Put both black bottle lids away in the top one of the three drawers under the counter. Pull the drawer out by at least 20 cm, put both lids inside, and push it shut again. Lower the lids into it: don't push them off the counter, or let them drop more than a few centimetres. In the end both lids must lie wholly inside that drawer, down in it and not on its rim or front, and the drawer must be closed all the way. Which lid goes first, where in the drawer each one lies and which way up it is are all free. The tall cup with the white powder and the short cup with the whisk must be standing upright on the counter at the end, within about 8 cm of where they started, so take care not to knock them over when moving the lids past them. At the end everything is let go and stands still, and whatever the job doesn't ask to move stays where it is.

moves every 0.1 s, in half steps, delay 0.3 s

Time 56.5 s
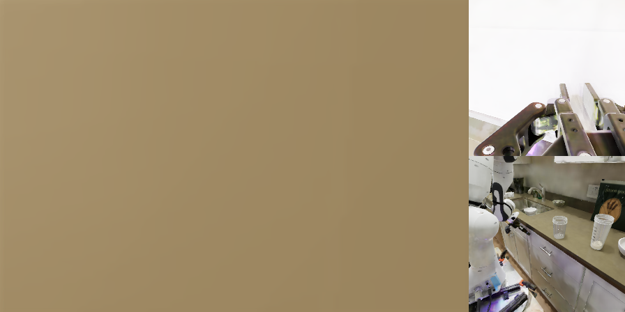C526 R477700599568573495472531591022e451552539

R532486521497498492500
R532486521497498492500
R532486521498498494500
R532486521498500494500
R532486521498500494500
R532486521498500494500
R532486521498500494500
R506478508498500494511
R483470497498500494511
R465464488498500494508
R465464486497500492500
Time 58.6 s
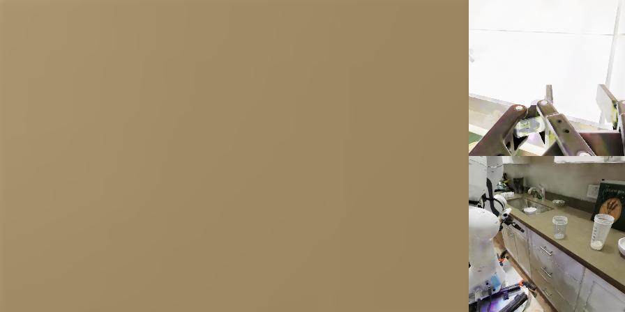C526 R465690597569572497472530591050e442546534

R501490494
R500496497
R500500500
hold
hold
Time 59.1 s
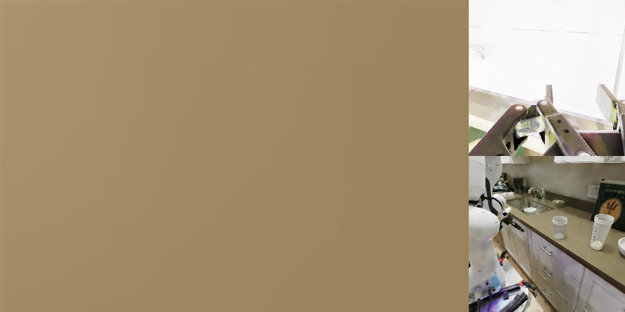C526 R465688595570571495473533590050e441545532

hold
hold
hold
hold
hold
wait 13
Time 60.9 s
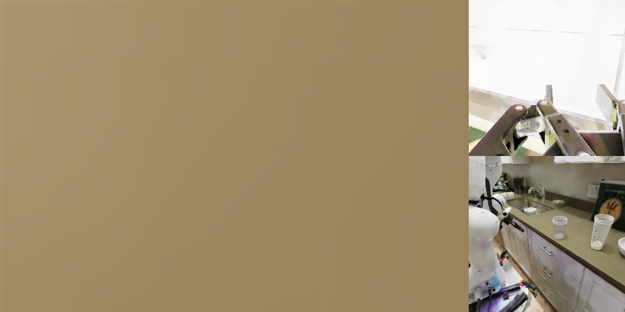C526 R465689595570571494473533590050e441545532

hold
hold
hold
hold
hold
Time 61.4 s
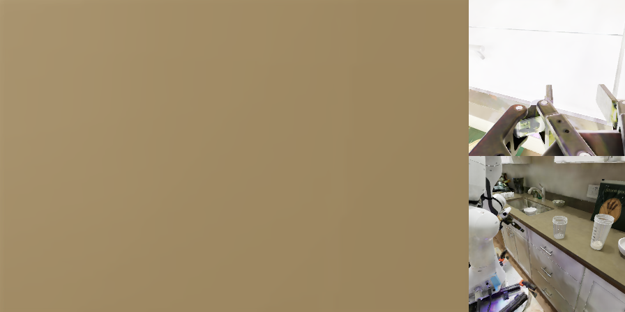C526 R465689596570571494473533590050e441545532

hold
hold
hold
hold
hold
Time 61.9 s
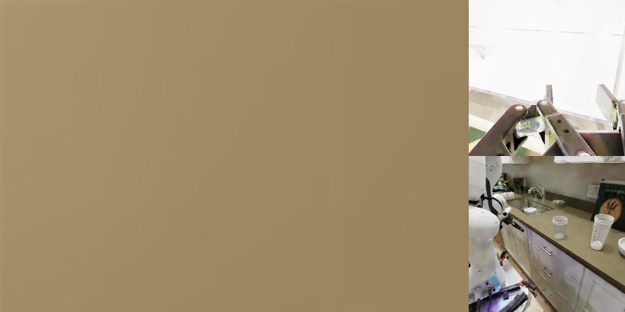C526 R465689595570571494473533590050e441545532

hold
hold
hold
hold
hold
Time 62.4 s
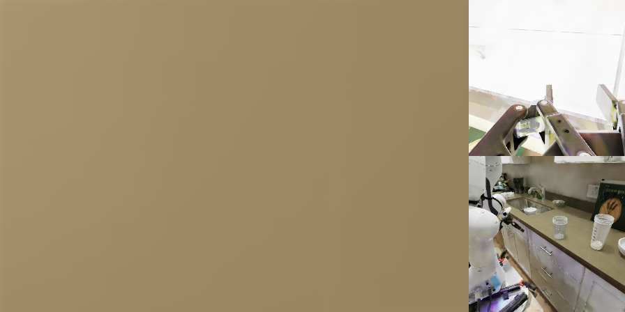C526 R465689595570571494473533590050e441545532

done
